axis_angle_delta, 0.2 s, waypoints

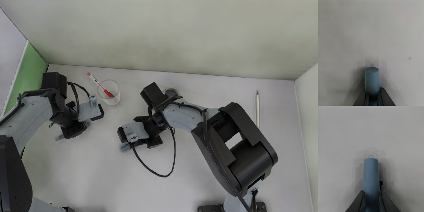R 234 55 14, -29 67 -68, 92 39 0, 14. L 304 225 14, 4 -11 -99, -92 -40 1, 10. Camera 63 -19 765, 37 -2 -93, -7 -100 0

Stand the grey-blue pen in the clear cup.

right position: -0.1 -0.4 1.6; rotation: -0.91 0.15 -0.39 0.7; gripper: 0.0
left position: -0.1 -0.5 2.9; rotation: 0.00 0.05 1.00 3.2; gripper: 0.0
